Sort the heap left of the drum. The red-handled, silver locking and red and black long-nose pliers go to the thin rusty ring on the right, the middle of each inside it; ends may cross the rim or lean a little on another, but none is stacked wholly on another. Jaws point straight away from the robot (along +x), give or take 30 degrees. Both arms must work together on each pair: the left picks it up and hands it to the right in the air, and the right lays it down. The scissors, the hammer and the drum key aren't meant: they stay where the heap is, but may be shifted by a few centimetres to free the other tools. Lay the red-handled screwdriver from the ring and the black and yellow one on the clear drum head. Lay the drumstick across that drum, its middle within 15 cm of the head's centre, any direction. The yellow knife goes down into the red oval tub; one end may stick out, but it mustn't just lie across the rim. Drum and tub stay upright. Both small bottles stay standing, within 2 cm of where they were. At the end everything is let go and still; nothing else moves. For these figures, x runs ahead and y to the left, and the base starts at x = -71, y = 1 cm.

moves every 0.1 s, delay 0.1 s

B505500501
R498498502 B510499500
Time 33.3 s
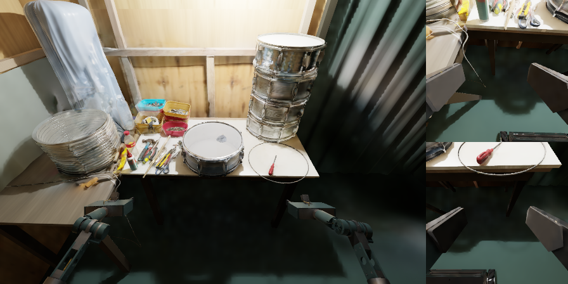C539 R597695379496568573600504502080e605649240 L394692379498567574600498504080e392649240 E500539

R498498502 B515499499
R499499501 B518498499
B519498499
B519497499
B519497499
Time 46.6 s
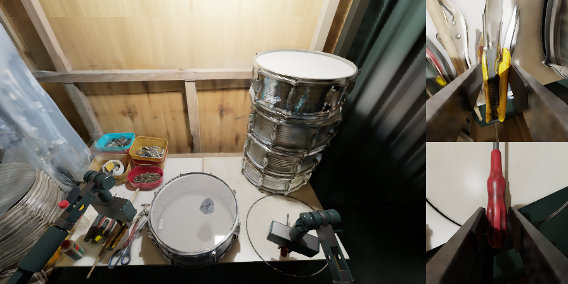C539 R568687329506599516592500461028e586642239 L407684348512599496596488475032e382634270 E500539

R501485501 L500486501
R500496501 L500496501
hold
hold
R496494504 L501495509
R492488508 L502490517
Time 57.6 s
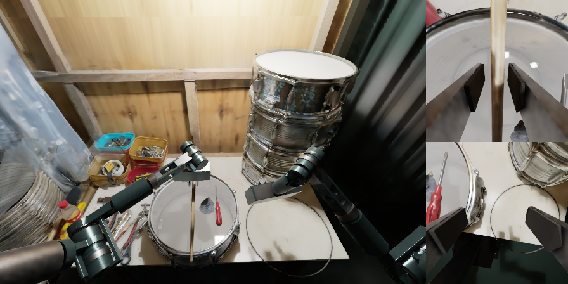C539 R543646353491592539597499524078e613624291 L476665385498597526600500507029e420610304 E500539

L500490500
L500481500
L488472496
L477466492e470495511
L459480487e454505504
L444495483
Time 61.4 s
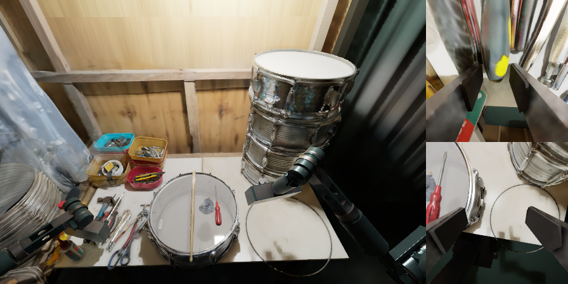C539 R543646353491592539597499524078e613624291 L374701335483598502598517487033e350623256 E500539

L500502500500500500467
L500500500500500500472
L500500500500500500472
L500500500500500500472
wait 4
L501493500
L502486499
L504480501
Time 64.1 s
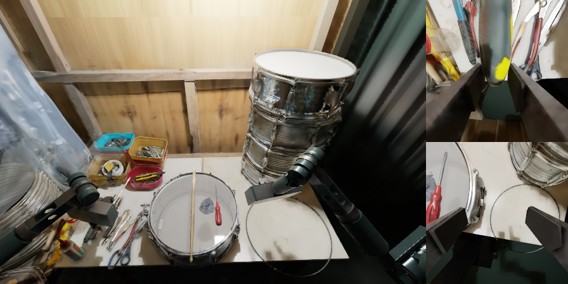C539 R543646353491592539597499524078e613624291 L394669338482598501598518487028e361624271 E500539

L552462505
L555467503
L559476498500497500490e555506524
L562483494499494500490e561507519
L565492489498494499490
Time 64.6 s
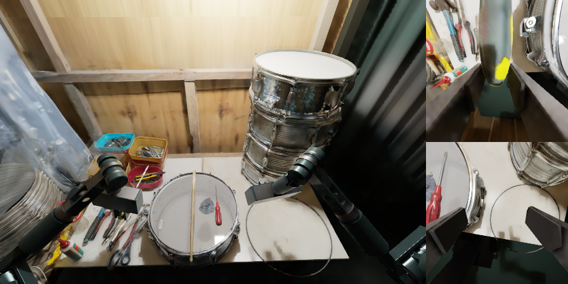C539 R543646353491592539597499524078e613624291 L423655338482598500598518492028e383625285 E500539

L563497488499494499490
L563500486498494499490
L563501485498494500490
L560504486498494500490
L556508486498494500490
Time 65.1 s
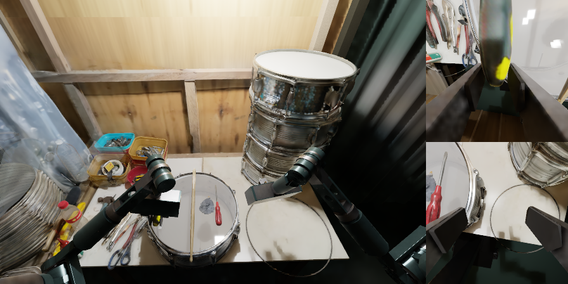C539 R543646353491592539597499524078e613624291 L455655332482598495598518503028e408627289 E500539

L533517492499496500490
L511525497
L500523499e488503499
L499517499e489501501
L498508500500500500514
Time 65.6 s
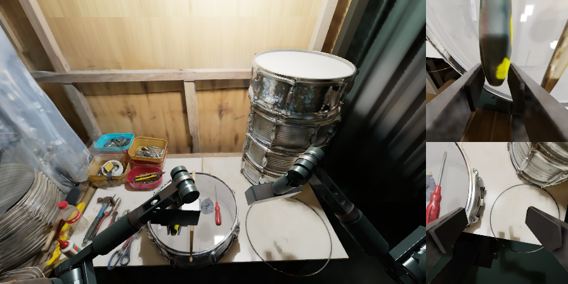C539 R543646353491592539597499524078e613624291 L464665330483598493598518507028e415627287 E500539

L500502500500500500514
L500500500500500500509
hold
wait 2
L500491500
L500481500
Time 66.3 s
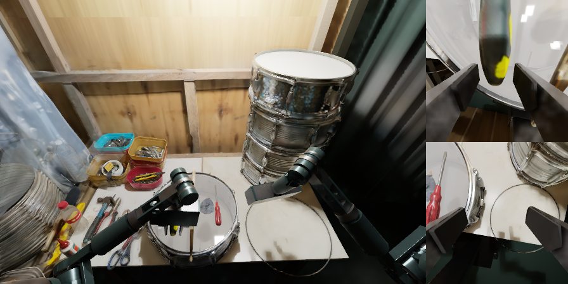C539 R543646353491592539597499524078e613624291 L463664330482598493598518507042e413626288 E500539

L490472506
L479466512
L463479521501500500493
L450495528501500500493e458493513
L443502529500500500494e453493511
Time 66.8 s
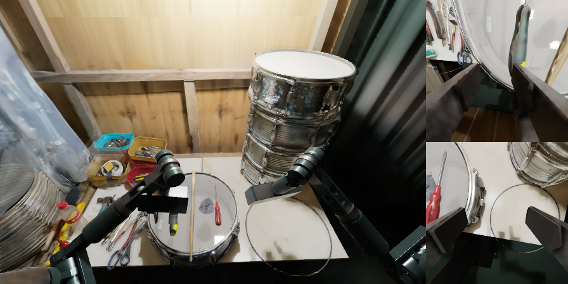C539 R543646353491592539597499524078e613624291 L449654337483598493598518506037e406623293 E500539

L443501530500499500495
L444503529500499501493
L444504529501500501495
L448519522501501496495
L452532515501502491500
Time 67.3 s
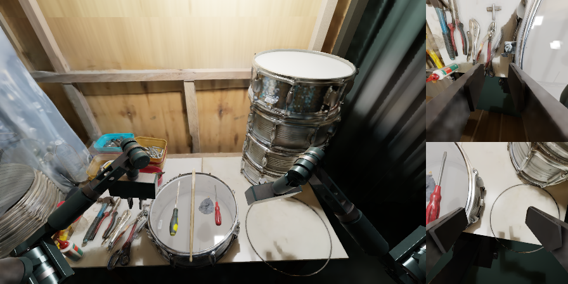C539 R543646353491592539597499524078e613624291 L421657352486599495599514505027e385621291 E500539

L464546503501504485500
L477555495501505480500
L483556489501504481500e477520453
L486553488501504483500e485517457
L492539489500503487500
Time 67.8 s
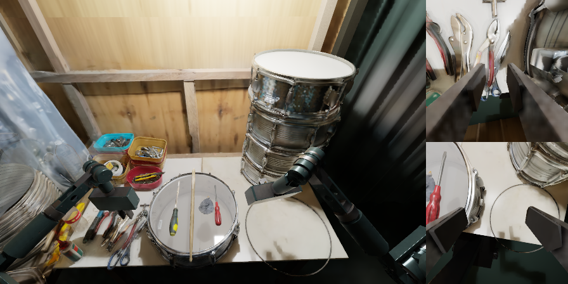C539 R543646353491592539597499524078e613624291 L410684350519598499598481495026e370627275 E500539

L493527492500502492500
L496513497500501496500
L498503499
hold
hold
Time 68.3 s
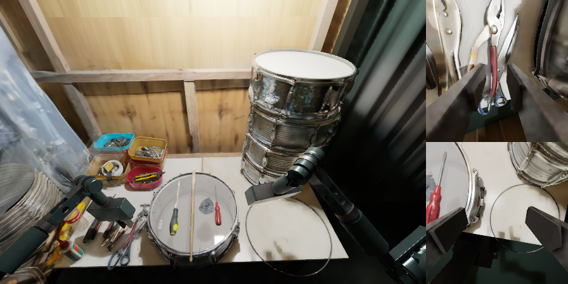C539 R543646353491592539597499524078e612624291 L408691348526597498596474494026e368629268 E500539

hold
R496499499 L501507500
R492498498501499501500 L502514501
R485497496 L502518501
R481497495502498501500 L503518501
R473496492502497501500e489497506 L503516500
R470495491502497501500e486496508 L503513499
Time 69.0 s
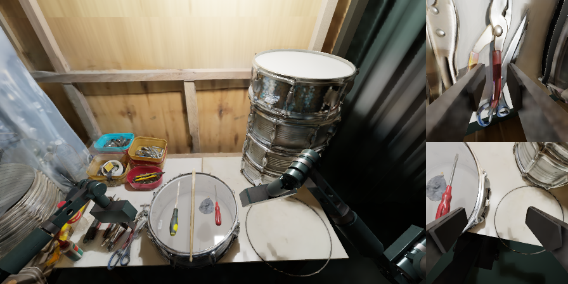C539 R535645351489591541596500526078e608625291 L409698349526597498596474494026e369630268 E500539

R465492491504497501500 L503512499
R464493490504497501500 L504512499
R462493489503496501500 L502507499500500500474
R462493489503496502500 L501502500500500500474
R462493489503496502500 L500500500500500501487
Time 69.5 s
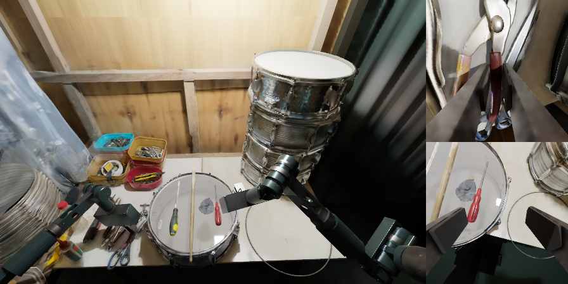C539 R516642345484587546595501532078e597623293 L410703349526597498596474494014e370631267 E500539

R463493489503497501500 L500500500500500500486
R462493489503497501500 L500500500500500500486
R462493489503496501500e477493505
R465493490503497501500e480492506 L500490500
R467493491503497501500 L500480500
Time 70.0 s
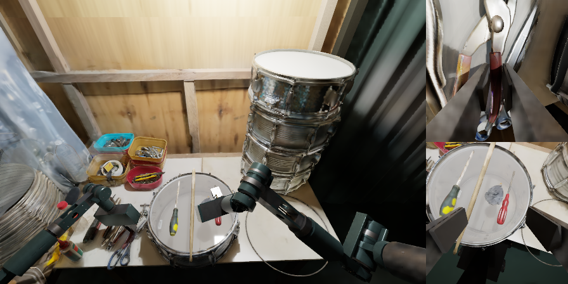C539 R497638340480584550593500537078e585621294 L410702348525597498597475494014e370631268 E500539

R472495492503497501500 L501467501
R477495493502498501500 L500457501
R483497495501499501500 L500463502
R487498496501499501500 L500472502
R494499498e500495506 L500485501
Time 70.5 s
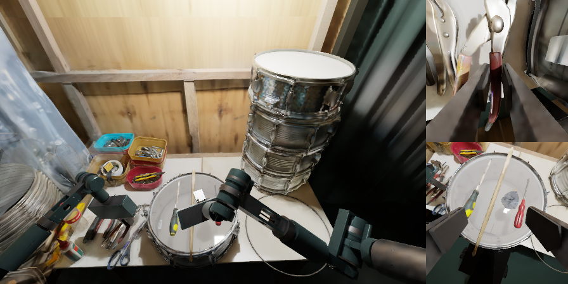C539 R486636337477582552591501541078e577619294 L411685348525597498597475494014e369629269 E500539

Re502495506 L500496501
hold
hold
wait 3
L500490501
L500481501
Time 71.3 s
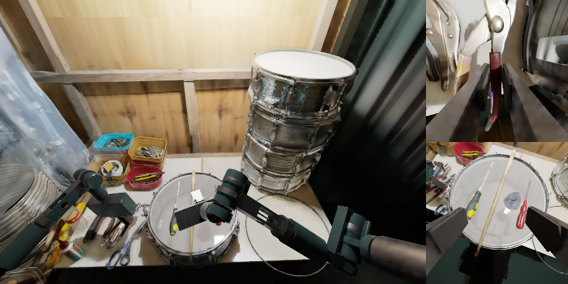C539 R485636336476582552591501541078e577618295 L411682348525597498597475494014e368628271 E500539

L501464504
L501452504
L507444507
L513442507
L531451509501492500490
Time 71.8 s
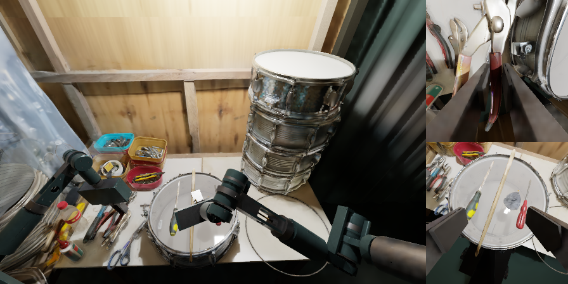C539 R485636336476582552591501541078e577618295 L413658350525597497597475495014e371625279 E500539

L546462509501484499490
L558479507501482499490
L562492506501481499490e551509509
L564498504500481499490e554509505
L565499503500482499490
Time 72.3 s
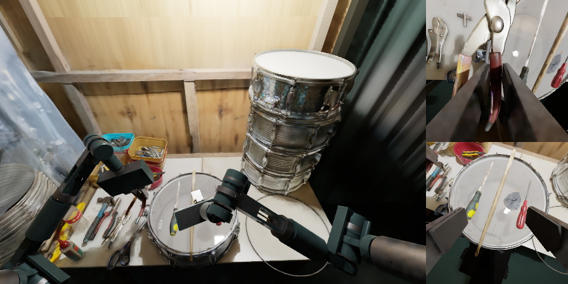C539 R485636336476582552591501541078e577618295 L440648355524597507592475529014e390625288 E500539

L564499503500482500490
L563499504500482500490
L560499504500483499490
L556499502500485499490
L541499501500489499490e514490511
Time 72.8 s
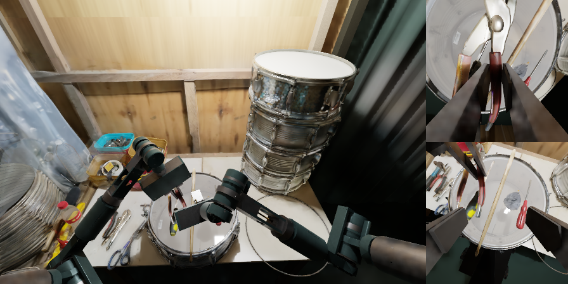C539 R485636336476582552591501541078e577618295 L471648358520597515578475558014e412625290 E500539

L528499501500493500490e500489514
L511500502501497501490
L503499501
hold
hold
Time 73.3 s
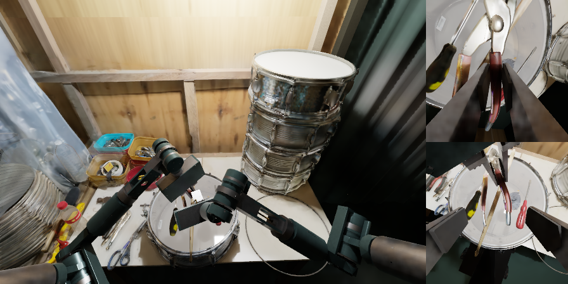C539 R485636336476582552591501541078e577618295 L479648359519597517574474563014e415622293 E500539

hold
R498506502
R497512505
R497518508500502499500
R496521509
R496518508
R497513507
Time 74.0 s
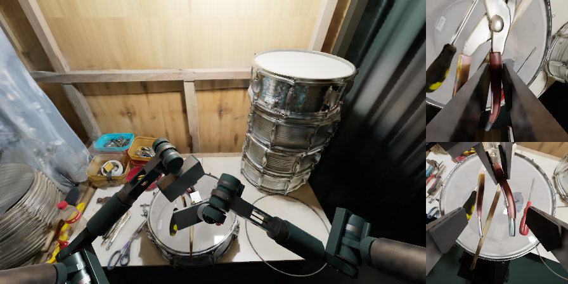C539 R483644341478582553592500539078e577619295 L479648359519597517574474563014e415622293 E500539

R498512507e503497505
R498511507e503496506
R499506505501501500460
R500502501500501500460
R500501500500500500460
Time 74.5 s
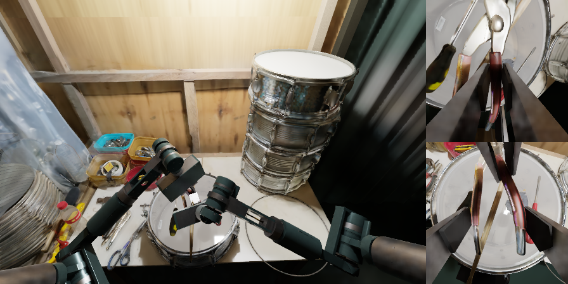C539 R482648343478582553592500539066e578619295 L479648359520597517574474562014e415622293 E500539

R500500501500500500460
R500500500500500500460
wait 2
L500500499500500500514
L500501500500500500511
hold
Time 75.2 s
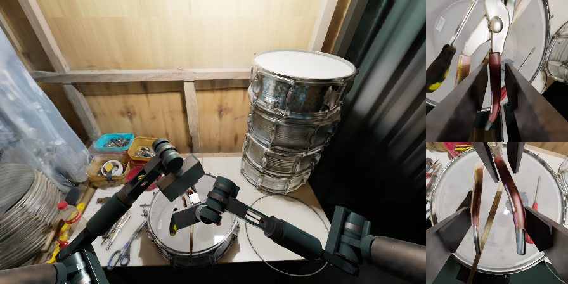C539 R483649343478582553592500539066e578619295 L479647359520597517574474562026e415622293 E500539

hold
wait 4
L500500500
L498492498
L497485497
R510500497 L486481500e483491513
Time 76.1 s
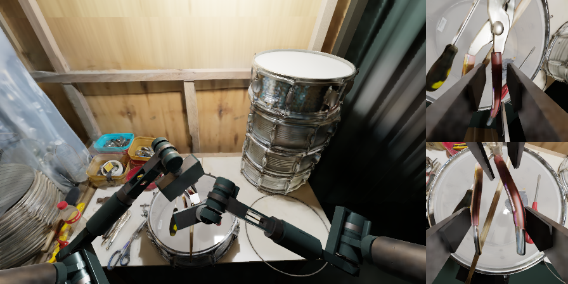C539 R483649343478582553592500539066e581619295 L478645358519597517574474562025e412622294 E500539

R520500494 L474480501e473491514
R539501497 L456493509
R553501500 L450506512
R563502505 L445512513500499500505
R566501508 L446512512499499500505
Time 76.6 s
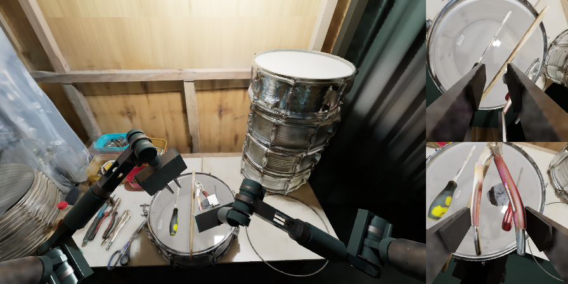C539 R503649342477582552592500539066e599621295 L457642361520596517574474562028e399621295 E500539

R568501509 L446512512
R568502509 L446512513
R568504509 L445512513
R568506508 L445512512
R569511507500503499490 L445512512500499501507
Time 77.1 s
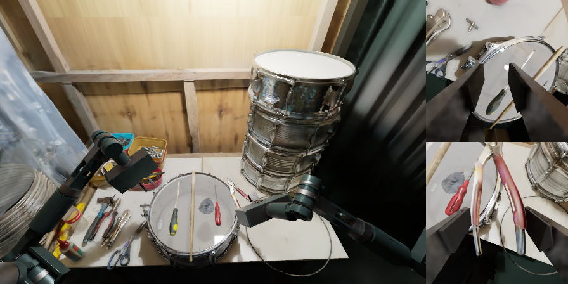C539 R537650347477582552592501539066e632615290 L429648367520596517574474562030e382622290 E500539

R568516506500506499490 L446513512500499501507
R568521506500508498490 L447517511e479500488
R566526504500509498490 L448521510e482501487
R563529500499509499490 L455527508499510503500
R563530499499510499490 L459530506498520507500
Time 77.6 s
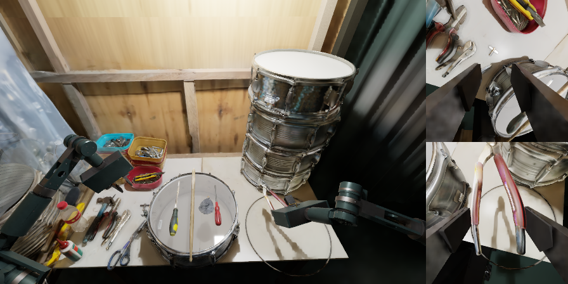C539 R570662349484582555596501527066e661597282 L403659372519597515578476558036e370620286 E500539

R563530500499510499490 L463534505497524509500
R562531500499509499490 L466537505497525509500
R560533500499510499490 L468540504497524509500
R558536498499510499490 L468541503497524509500
R538546497499506499490 L472537502497523508500
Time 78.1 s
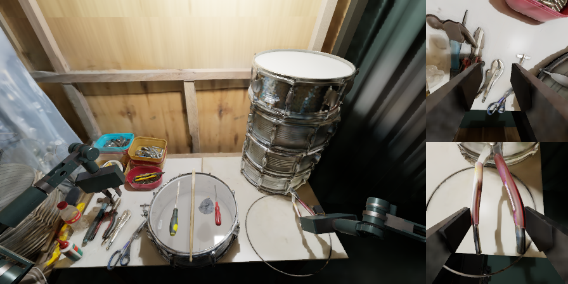C539 R601678350494583556600500509066e672590269 L385679374508600503598492516036e363614288 E500539

R520556495 L475533502497520507500
R507547495 L482523502498514505500
R501534495 L487515501499510503500
R500524498 L494507501500505501500
R499518499 L498502500
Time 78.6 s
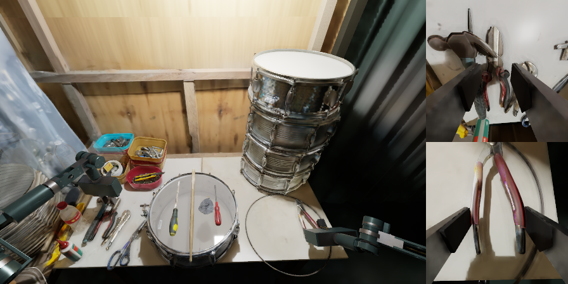C539 R607699349497583555600499507066e671596265 L377690375500600499600500491036e362611291 E500539

R499508500500500500514
R500502500500500500514
R500500500500500500509
hold
hold
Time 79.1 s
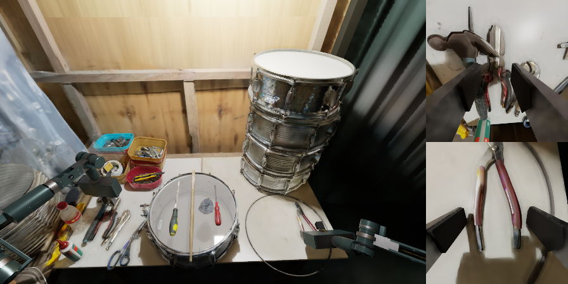C539 R606701349497583555600499507080e670597265 L377690375500600499600500492036e362611291 E500539

hold
R500490500 L501508499
R500479500 L501516499500499501500
R495462502 L501519498
R489449503 L502519498500498500500
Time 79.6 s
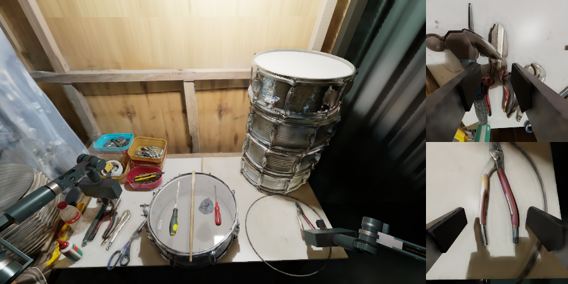C539 R605693348497584555600499507080e671594267 L377695375499600500600501493036e363612291 E500539

R480442506 L501517498
R475440507 L501515498
R472439508 L500513500
R472439508 L500513500
R465443506 L500507499500501500463
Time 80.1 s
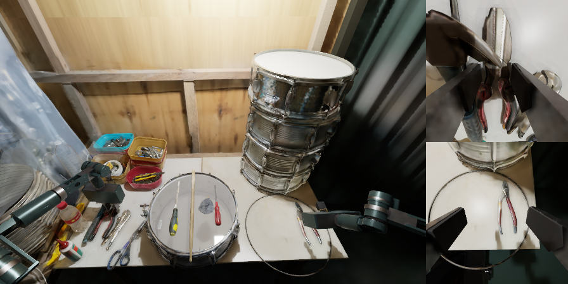C539 R593662351497584555600500506080e670586276 L377703374500600500600500494036e365613291 E500539

R459446506 L500502499500500500463
R447459503501495500500 L500500500500500500466
R439470499501492500500 L500500500500500500466
R434484493499492500500 L500500500500500500466
R433490493499492500500
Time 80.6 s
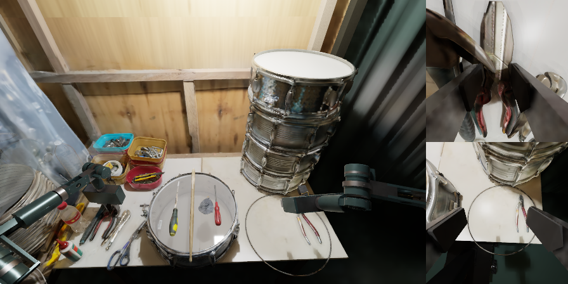C539 R566644349493584554599499514080e655576301 L377703374500600500600500494034e366613291 E500539

R431493491499493500500 L508499498500503500490
R432493491499493500500 L516498497500506500490
R431493490499493501500 L515488498500505500490
R432493490499493500500 L512478499500503500490
R432493490499493500500 L509467500
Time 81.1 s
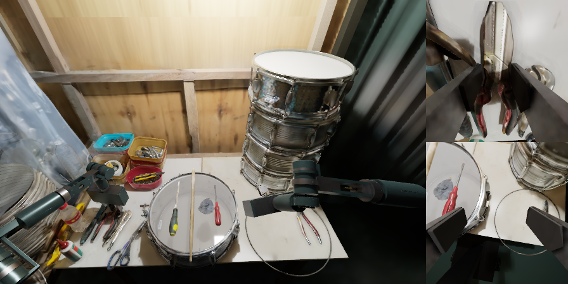C539 R532641344487585551597499526080e626583316 L384699373500600499599500487034e366614291 E500539

R432493490499493500500 L507460499
R433493489498493500500 L506466500
R433492489498493500500 L505474500
R436493490499493500500 L503486500
R439494490499494501500 L501496501
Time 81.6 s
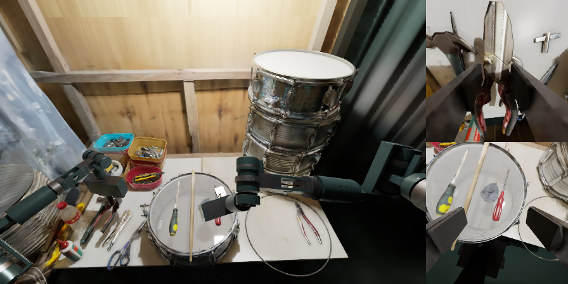C539 R498637339482586547593499537080e596586321 L386684373499600500599501486034e363612291 E500539

R456495492499496501500
R470496494499497500500
R485499497
R495500499
hold
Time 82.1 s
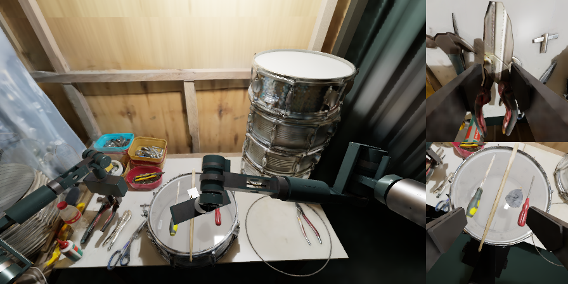C539 R484636336479587545591500541080e581586319 L386684373499600500599501486034e363612291 E500539

hold
L505491499
L510483498
L520469497
L527458494
L533451495
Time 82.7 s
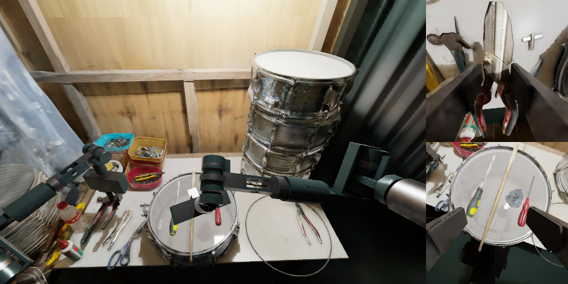C539 R484636336479587545591500541080e581586319 L393672371499600499599501487034e365610293 E500539

L537449495
L545454496500499500490
L550461496500498500490
L558472497501491499490
L562481498501485499490e549505513
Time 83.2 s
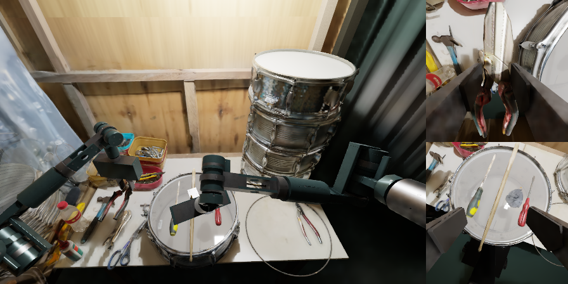C539 R484636336479587545591500541080e581586319 L417651369499600499600501496034e377608301 E500539

L565491498500484499490e554506511
L567497498500484499490
L566499498500485499490
L566499498500485499490
L562499498500486500490
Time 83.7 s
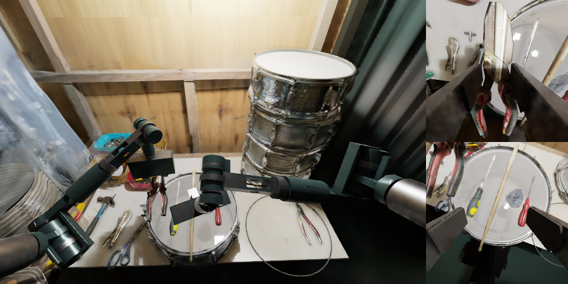C539 R484636336479587545591500541080e581586319 L450649369499600499596501526034e401608307 E500539

L559499498500487500490
L544499499500491500490
L530499499500494499490e513487507
L515499499500497499490e501491506
hold
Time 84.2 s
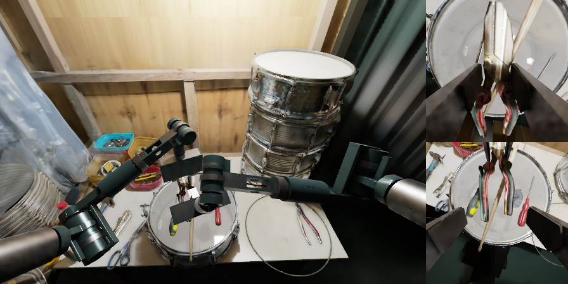C539 R484636336479587545591500541080e582586319 L471648369500600500591500541034e416604309 E500539

hold
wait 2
R501507500
R501514500
R502522502500502500500
R502527503
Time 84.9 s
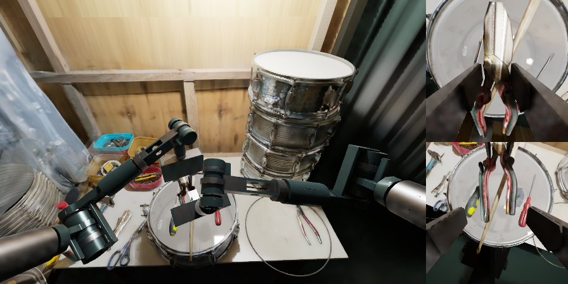C539 R484640337479586546592501540080e582588319 L471648369500600500591500541034e416603310 E500539

R499521506500501499500
R497514509
R496508511
R496504511
R498502506500501500460
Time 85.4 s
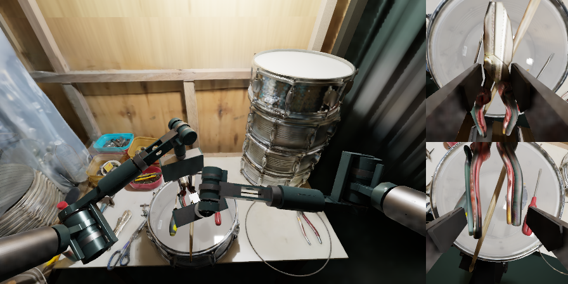C539 R483648342481587546592499539080e582591317 L471648369500600500591500541034e416603310 E500539

R499501501500501500460e499505497
R500501500500500500460
R500501500500500500460
R500500500500500500460
hold
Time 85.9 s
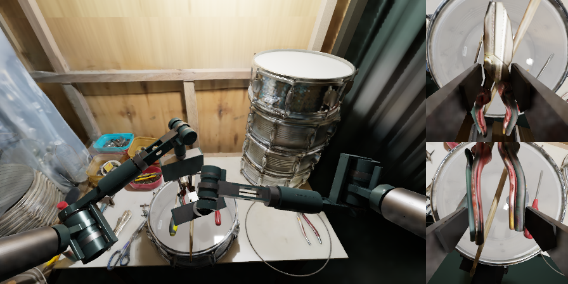C539 R482648342481587546592500539072e581592316 L471648369500600500591500541034e416603310 E500539

L500500500500500500516
L500500500500500500516
L500500500500500500511
hold
hold
hold
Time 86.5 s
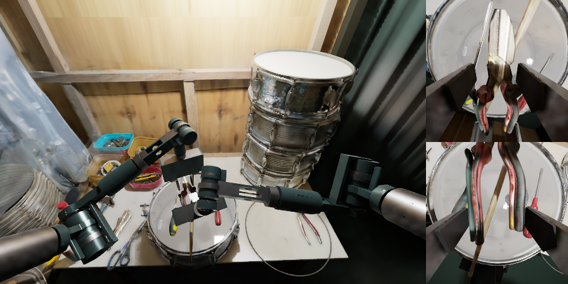C539 R483649342482587546592499538072e582592316 L471648369500600500591500541050e415602310 E500539

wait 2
L499493502
L498487503
R509500497 L491482504
R518500495 L483480504e481487511
R536501497 L468493500e466498505
R550501498 L454506496
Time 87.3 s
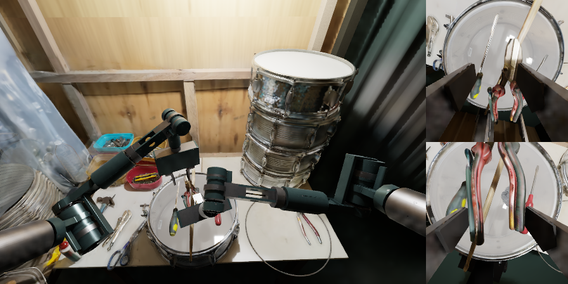C539 R490649340480587546592500540072e590593317 L463640370501600501591499541050e409601311 E500539

R560502504e560507497 L450514493
R563501507e564506492 L451514492
R565502508 L451514492500499501504
R565502508 L451514492
R566504508 L451514491
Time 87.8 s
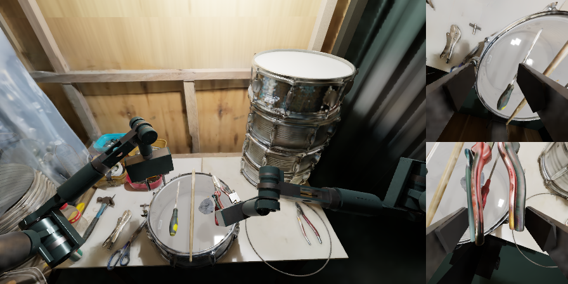C539 R522650343481587545592500539072e621593314 L438647366500600500591500541054e389609305 E500539

R566505508 L451514491
R564513507500504500490 L453518492
R563520505500507500490 L455522491
R559529502499510499490 L459528491499509500500e472511475
R556536500499512499490 L463532491499517500500e472509476
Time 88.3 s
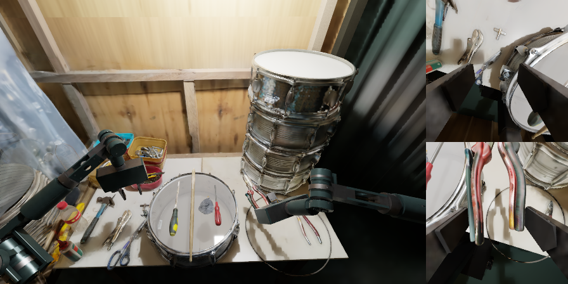C539 R554657348485587548595500531072e649589302 L414658361500600500594500535054e371614294 E500539

R552540498499512500490 L469537490500521500500
R552542497499513500490 L471541490500523501500
R547545497499513499490 L473543490499523501500
R543548497498512499490 L475544490499523501500
R526552496499506500490 L478539491500520501500
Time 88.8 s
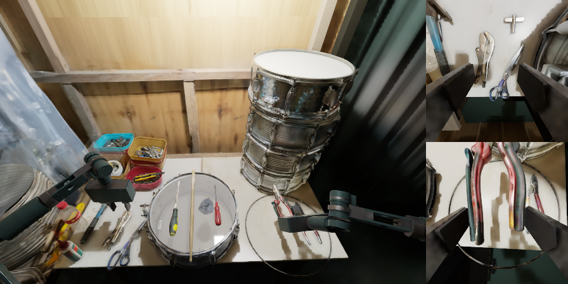C539 R578680347496587549600500509072e659592289 L400678357500600501600500493054e359616283 E500539

R512555495 L481534492499517500500
R505545494 L486524494499512500500
R501532495 L490516496500508501500
R500522498e494514494 L496508498500505500500
R500517499e495512494 L499502499
